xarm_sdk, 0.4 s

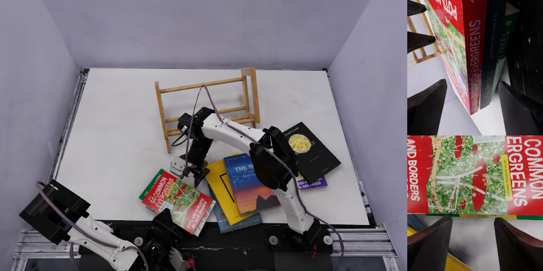R 188 57 72, -63 39 -67, 52 85 1, 52. L 62 128 53, 74 -45 -50, -42 26 -87, 61. Camera -157 14 953, 51 -1 -86, -1 -100 0
right.set_servo_cartesian([187.9, 56.9, 72.4, 179.4, -47.7, 149.1])
right.set_gripper_position(486)
left.set_servo_cartesian([61.9, 128.3, 52.9, -119.9, 0.4, -121.3])
left.set_gripper_position(569)

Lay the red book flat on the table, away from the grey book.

right.set_servo_cartesian([190.7, 53.6, 67.0, 180.3, -47.6, 147.9])
right.set_gripper_position(480)
left.set_servo_cartesian([59.4, 124.3, 52.9, -119.9, 0.4, -122.2])
left.set_gripper_position(560)
